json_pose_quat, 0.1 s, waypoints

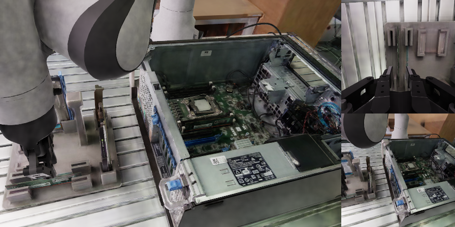R 615 -34 80, 0 0 -100, -82 -57 0, 24. Camera 791 213 485, -69 -15 -71, -33 94 12
{"arm": {"position": [0.615, -0.034, 0.080], "rotation": [0.000, 0.886, -0.463, -0.001], "gripper": 0.024}}

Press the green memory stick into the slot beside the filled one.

{"arm": {"position": [0.627, -0.046, 0.060], "rotation": [-0.001, 0.886, -0.464, 0.000]}}
